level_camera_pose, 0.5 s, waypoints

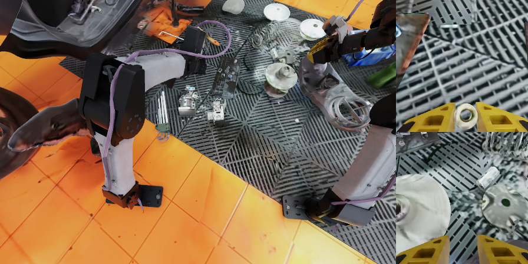R 427 441 458, -57 70 42, 58 -1 81, 24. L -20 507 477, 14 74 66, 98 -1 -19, 17. Camera 565, -3 95 31, 100 3 0
R607610365443570542558499581024 L495627369514574566598499481017

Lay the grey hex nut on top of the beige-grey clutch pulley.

R588605367437567539550497586023 L487620372515571569598499480000
